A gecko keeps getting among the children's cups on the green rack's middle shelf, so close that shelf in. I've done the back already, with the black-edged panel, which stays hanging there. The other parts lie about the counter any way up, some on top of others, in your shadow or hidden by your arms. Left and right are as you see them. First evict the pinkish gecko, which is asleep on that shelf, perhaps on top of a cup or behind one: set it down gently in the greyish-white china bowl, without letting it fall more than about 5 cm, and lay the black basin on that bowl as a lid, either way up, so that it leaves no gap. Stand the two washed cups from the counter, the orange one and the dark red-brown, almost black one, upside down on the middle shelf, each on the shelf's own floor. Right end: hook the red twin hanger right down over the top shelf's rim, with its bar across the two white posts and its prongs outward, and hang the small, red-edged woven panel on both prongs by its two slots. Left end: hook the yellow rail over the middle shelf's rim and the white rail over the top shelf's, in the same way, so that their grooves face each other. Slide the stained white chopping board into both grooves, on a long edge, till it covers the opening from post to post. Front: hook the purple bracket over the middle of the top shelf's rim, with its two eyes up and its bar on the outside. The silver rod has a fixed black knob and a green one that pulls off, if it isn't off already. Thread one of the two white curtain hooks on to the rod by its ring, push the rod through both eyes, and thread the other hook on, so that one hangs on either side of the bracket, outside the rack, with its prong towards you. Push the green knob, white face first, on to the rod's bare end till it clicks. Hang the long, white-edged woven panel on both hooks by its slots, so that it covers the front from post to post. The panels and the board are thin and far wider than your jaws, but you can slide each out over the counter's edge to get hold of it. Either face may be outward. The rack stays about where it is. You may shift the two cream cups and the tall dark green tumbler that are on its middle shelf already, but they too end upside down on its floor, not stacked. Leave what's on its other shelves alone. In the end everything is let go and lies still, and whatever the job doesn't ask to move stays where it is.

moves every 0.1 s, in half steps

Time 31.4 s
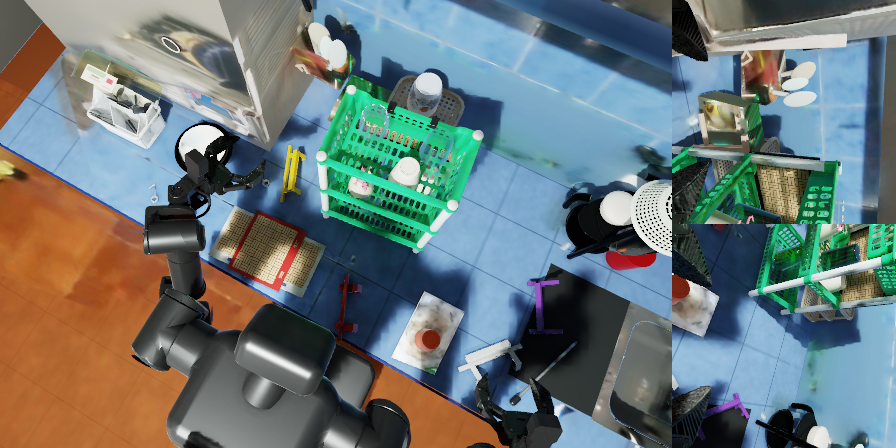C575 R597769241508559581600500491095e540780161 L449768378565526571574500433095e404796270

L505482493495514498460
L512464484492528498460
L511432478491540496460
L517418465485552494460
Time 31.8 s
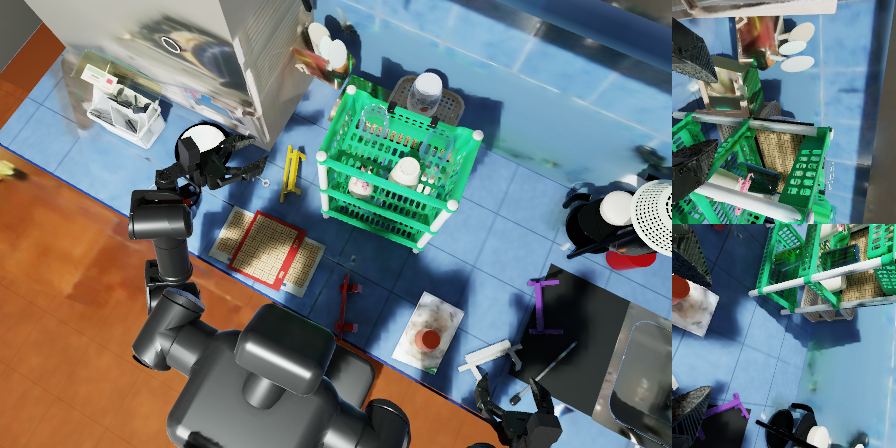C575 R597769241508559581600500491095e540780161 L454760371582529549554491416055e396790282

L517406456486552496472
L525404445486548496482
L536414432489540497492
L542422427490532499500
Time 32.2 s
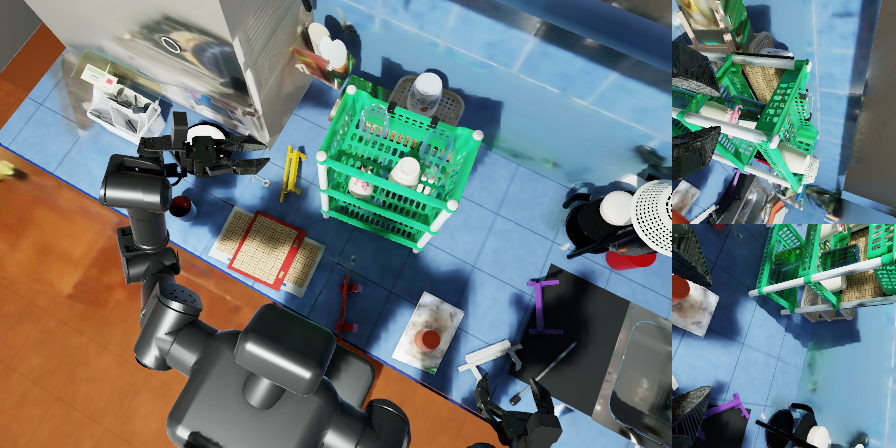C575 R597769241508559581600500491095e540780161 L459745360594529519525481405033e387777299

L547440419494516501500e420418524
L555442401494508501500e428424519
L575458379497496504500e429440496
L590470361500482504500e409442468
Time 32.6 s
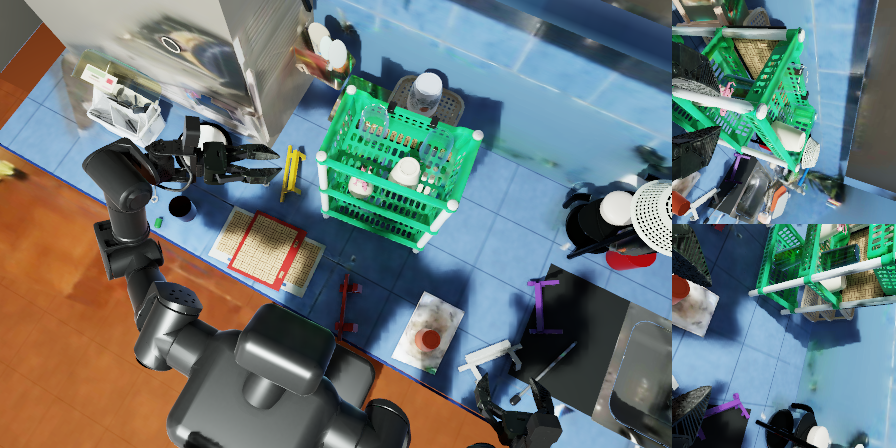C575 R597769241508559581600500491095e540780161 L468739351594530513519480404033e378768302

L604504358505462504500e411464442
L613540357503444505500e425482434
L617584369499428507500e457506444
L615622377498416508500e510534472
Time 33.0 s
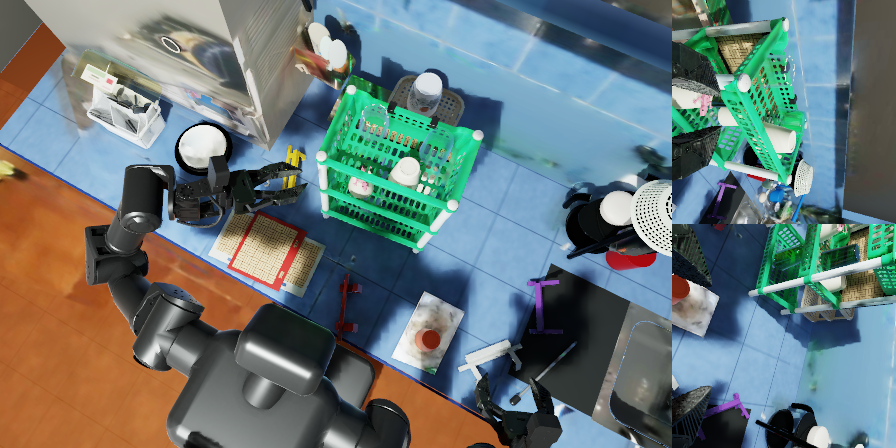C575 R597769241508559581600500491095e540780161 L484740341588527538541493409033e372768296

L607652388498410508500e582586482
L600666392498408505500e657638461
L596666397504410503500e698666416
L597654398507414501500e710658375
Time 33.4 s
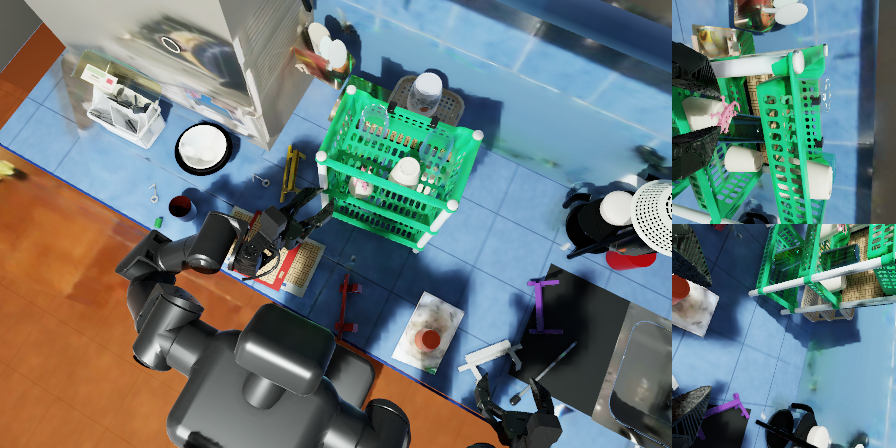C575 R597769241508559581600500491095e540780161 L496762340562528574577499436033e387782290

L586622404508432498500e681622368
L576598414507448501500e643586375
L556562428503470501500e593548412
L535534448498492501500e544520455
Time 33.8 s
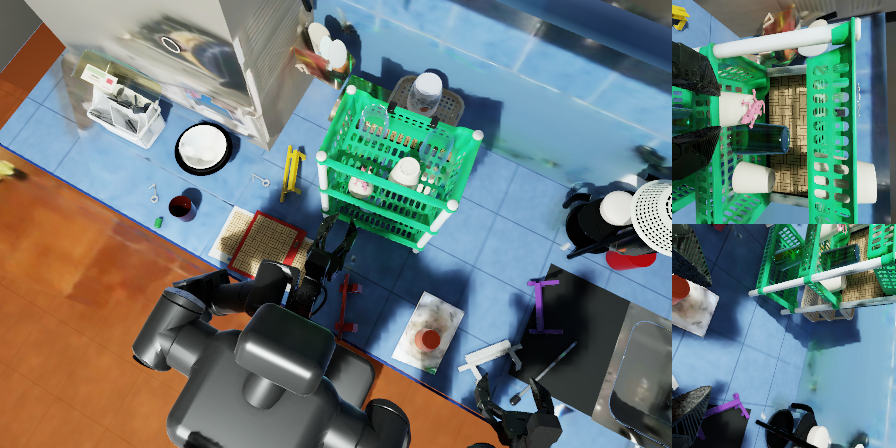C575 R597769241508559581600500491095e540780161 L506776330538525589592501460033e408796274

L513510482
hold
hold
L514502522500496500494
L529502544500494500494
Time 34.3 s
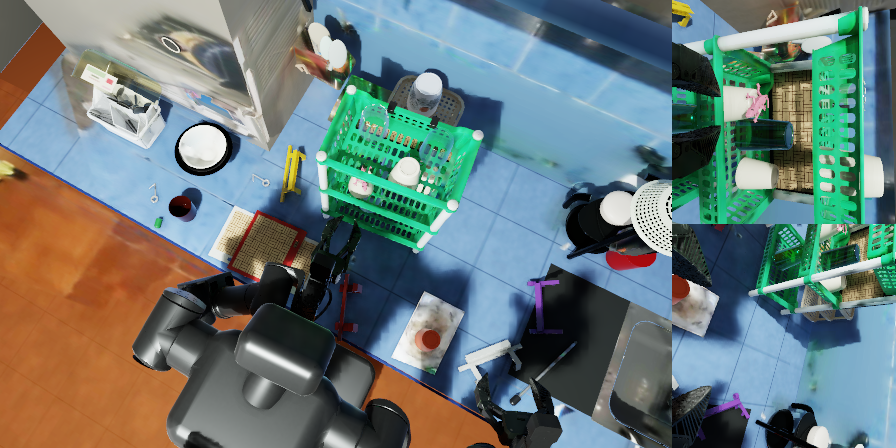C575 R597769241508559581600500491095e540780161 L509777331537525589592501462030e411796273

L535498559500492500500e554504498
L533496560500492500500e555502497
L525500553499492498500
L518500549500492500500
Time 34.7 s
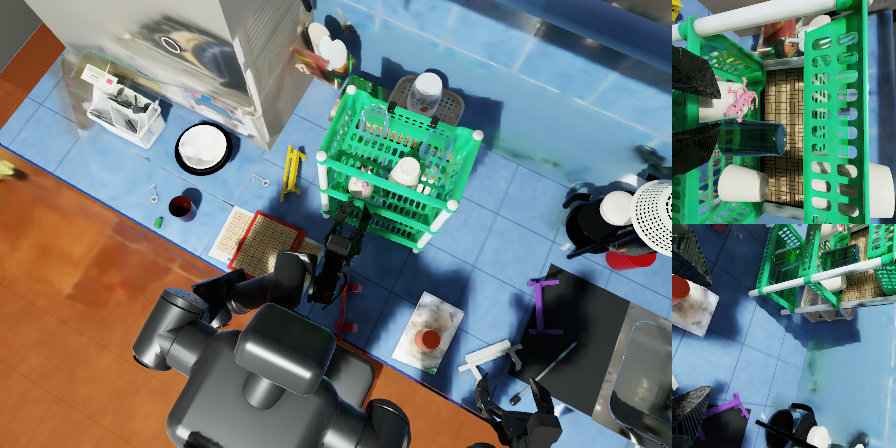C575 R597769241508559581600500491095e540780161 L515778340533525591594501466028e420796274

L514502547500490500500
L512500546500490500500
L509502541500492500500
L510502538501492497500
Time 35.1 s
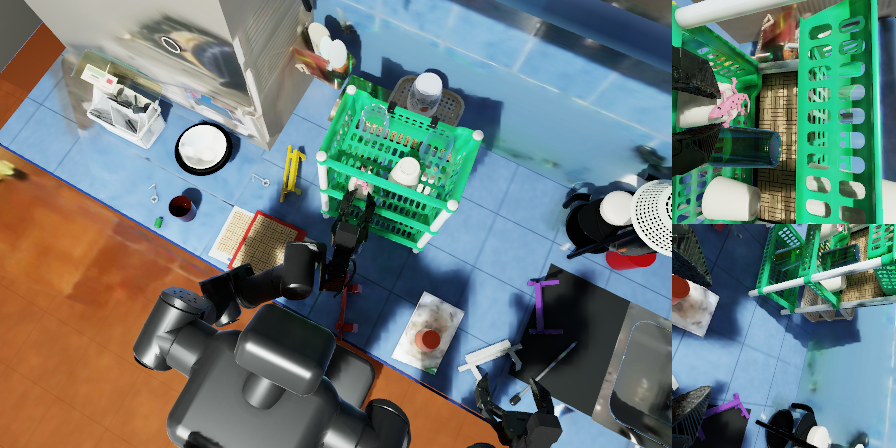C575 R597769241508559581600500491095e540780161 L517779350527526593596501472028e426795276

L507508528
L504510516
L502510512
L502510512e493494520
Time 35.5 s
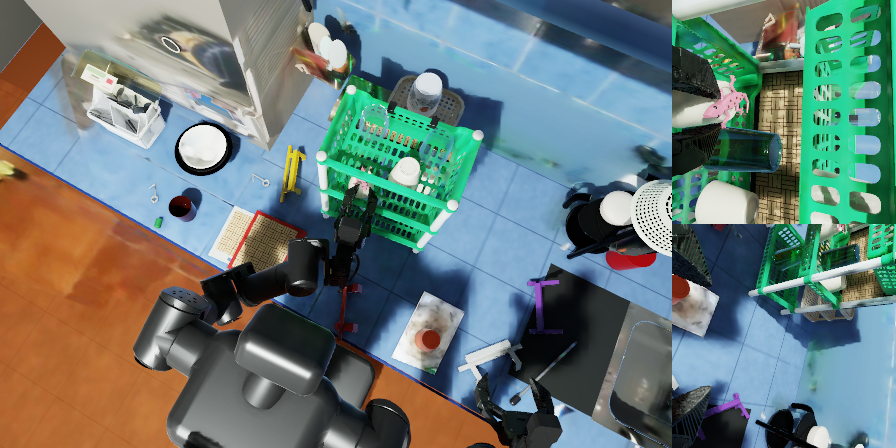C575 R597769241508559581600500491095e540780161 L518781353526526593596500474028e427795277

L500506509e495494519
L500500504
hold
hold
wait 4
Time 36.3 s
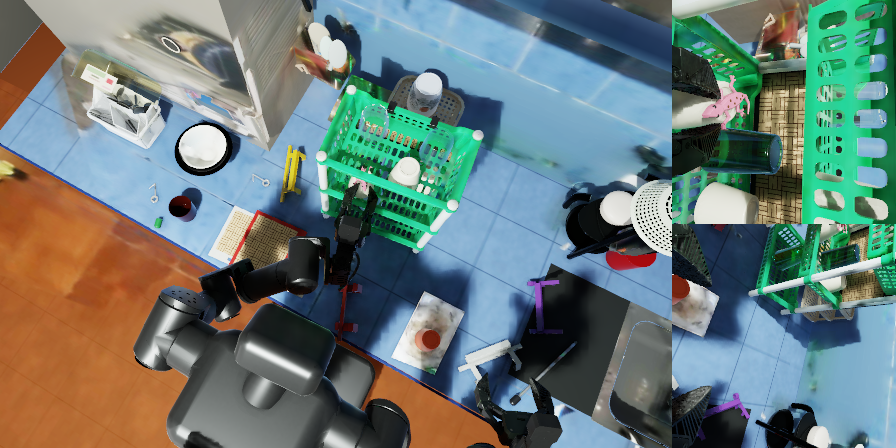C575 R597769241508559581600500491095e540780161 L518781354525525593596500474028e426794279

L500500500500500500473
L500500500500500500473
L500500500500500500481
L500500500500500500486
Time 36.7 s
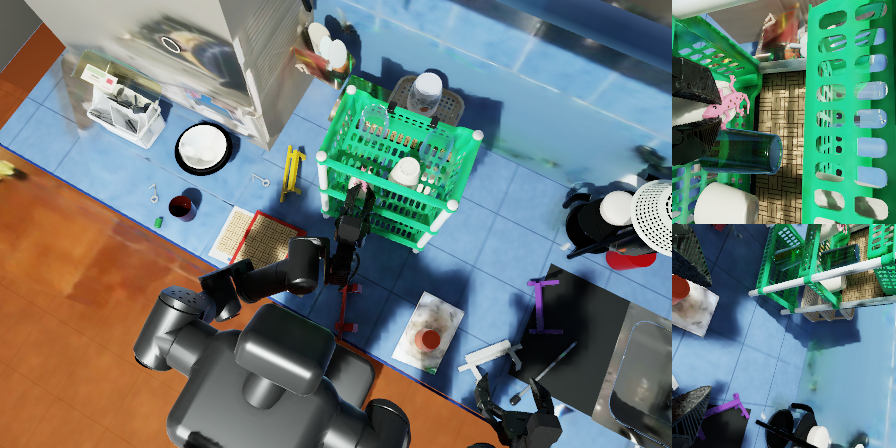C575 R597769241508559581600500491095e540780161 L518781354525525593596500474015e426794279

L500500500500500500486
L500500500500500500486
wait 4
L500494500
L500488500
L500482500
L499480503
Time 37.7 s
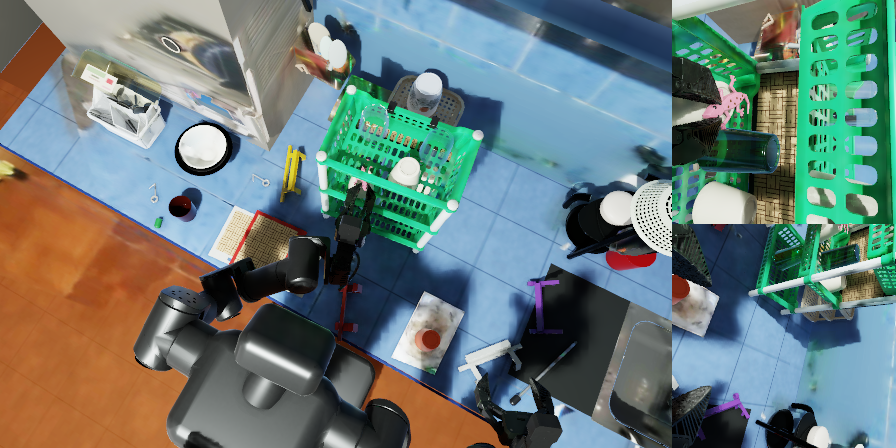C575 R597769241508559581600500491095e540780161 L518780354525526593596501474015e427794280

L499488503
L498494501
hold
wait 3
L489494481
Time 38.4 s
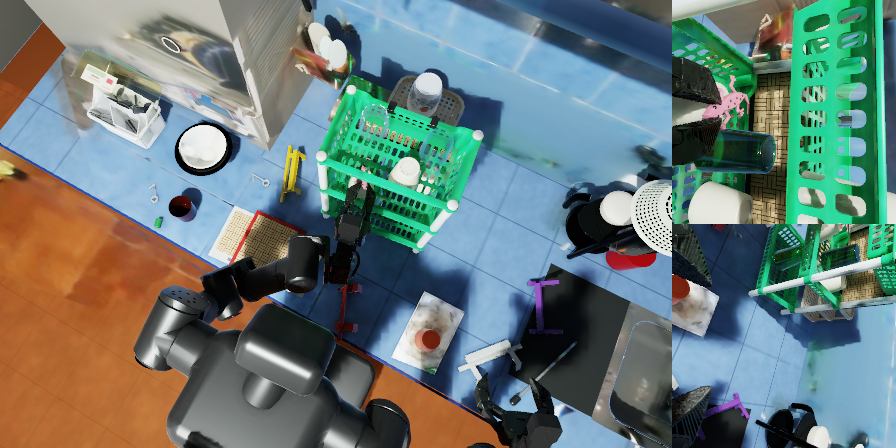C575 R597769241508559581600500491095e540780161 L518778354525525593597500474015e426794280

L481490462
L466494443500506500490
L450500434500510500490
L437504432501512502490
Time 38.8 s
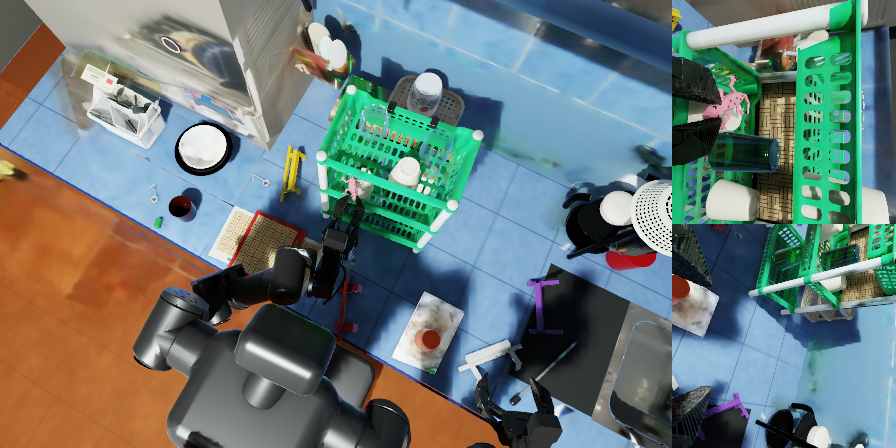C575 R597769241508559581600500491095e540780161 L511776345528525593596500471015e420796276

L436506430501514502490e410510445
L421510441498510501490e406504433
L404518450491504500490
L391522469490498503490
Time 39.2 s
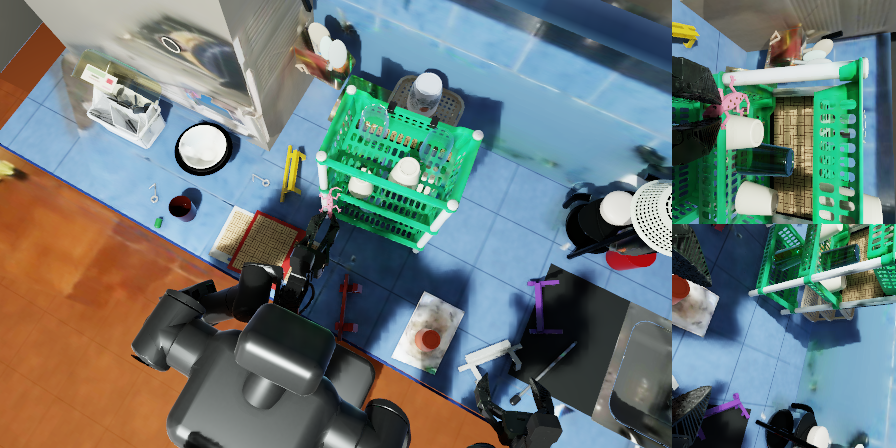C575 R597769241508559581600500491095e540780161 L493778332534527590594500465015e398795264

L388524480489496504490
L386528488489496504490e382454431
L383528496489496504490e375434427
L382538501487496505490
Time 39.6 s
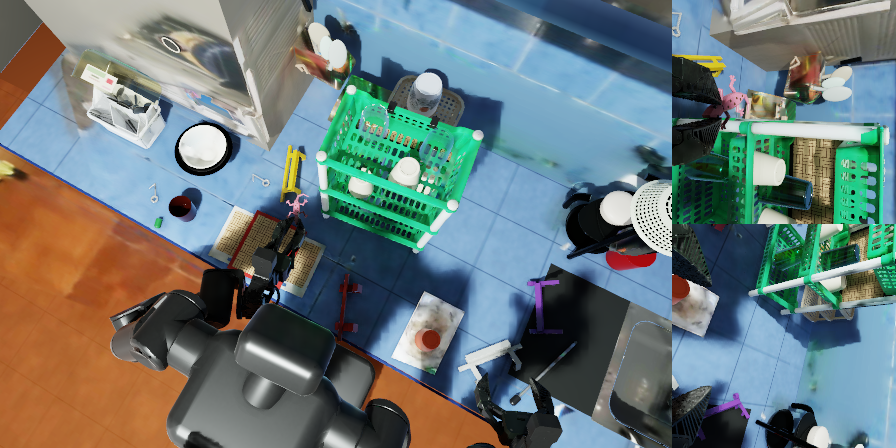C575 R597769241508559581600500491095e540780161 L471782330532534588594498466015e376786254

L427524504494496506490
L470512500498498505490
hold
hold
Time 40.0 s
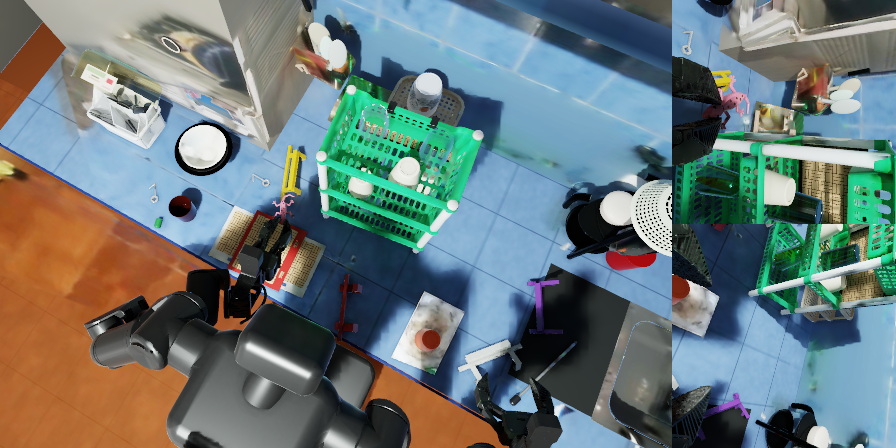C575 R597769241508559581600500491095e540780161 L464785331530536588595500468015e367779251

hold
hold
L488512516496500500490
L474524535
L451538564496496505490
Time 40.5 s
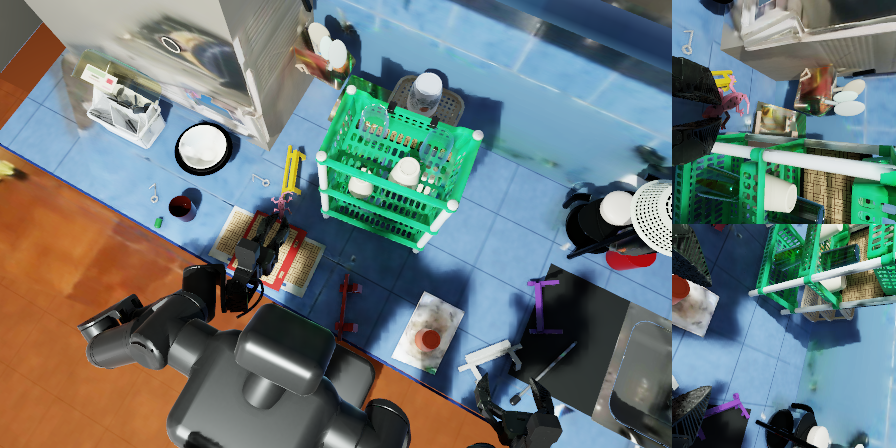C575 R597769241508559581600500491095e540780161 L462788335531539587594498467015e364777251

L441552576491494505490
L431548586491492505490
L429548583491494505490e476474518
L424544581492494507490e476472515
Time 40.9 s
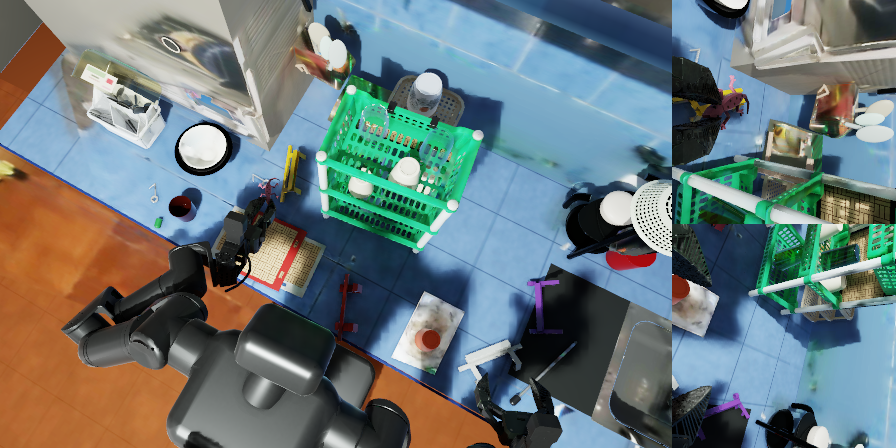C575 R597769241508559581600500491095e540780161 L450798350528546584595498469015e360772253

L419544577492494507490
L414538572491494505490
L411536570489494506490
L408534569489494506490
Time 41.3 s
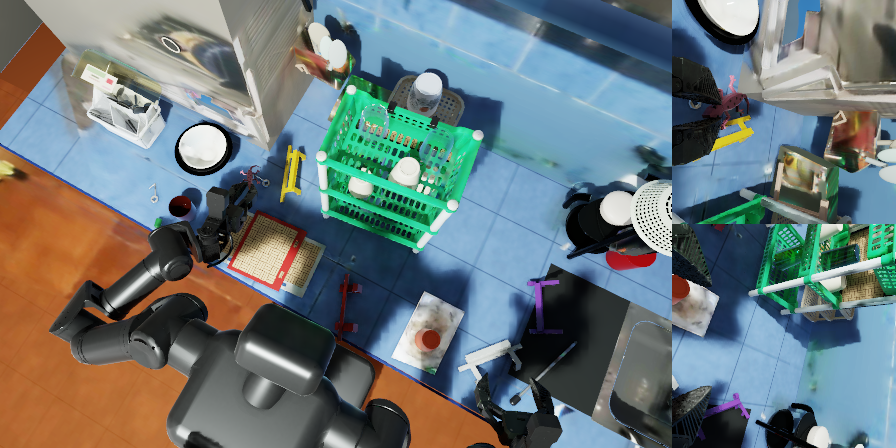C575 R597769241508559581600500491095e540780161 L435806364525553581596498472015e356767256

L410532568489494506490
L409534566489494506490e497494520
L410532568489496506490e500498525
L411530570490494503490
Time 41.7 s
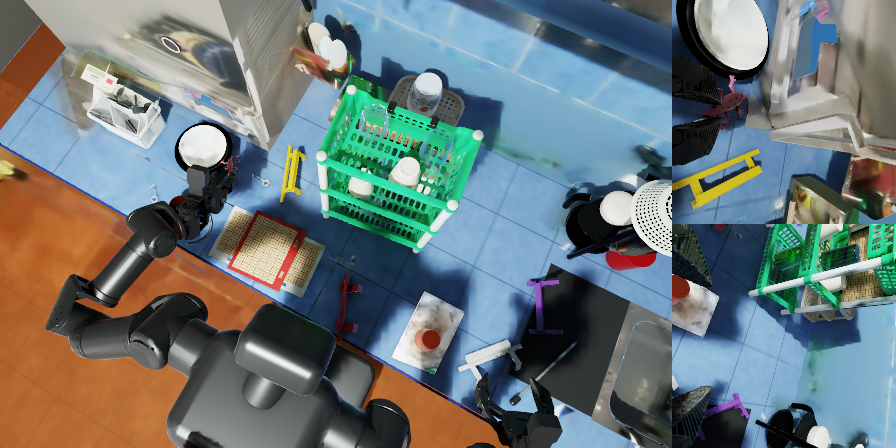C575 R597769241508559581600500491095e540780161 L417813377521560577597499474015e355765261

L411526570490494503490
L411530567489496504490
L412530569489496506490
L411530567491494505490
